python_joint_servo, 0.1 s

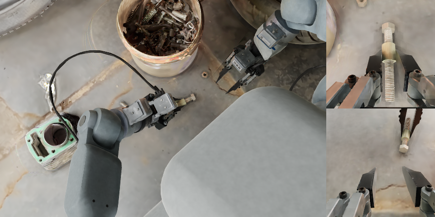R joints -79 41 7 78 -1 24 -55, 197 -234 68, 0 71 -70, 100 0 0, 36. L joints 50 -76 25 -64 18 -2 50, 243 -125 13, -18 -68 -71, -97 25 0, 17. Camera 95 66 1445, 12 -10 -99, -67 -75 0
right.servo_j([-1.382, 0.710, 0.129, 1.369, -0.020, 0.425, -0.956])
right.gripper.move(0.036)
left.servo_j([0.865, -1.321, 0.430, -1.111, 0.314, -0.040, 0.876])
left.gripper.move(0.017)

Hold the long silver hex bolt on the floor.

left.gripper.move(0.000)
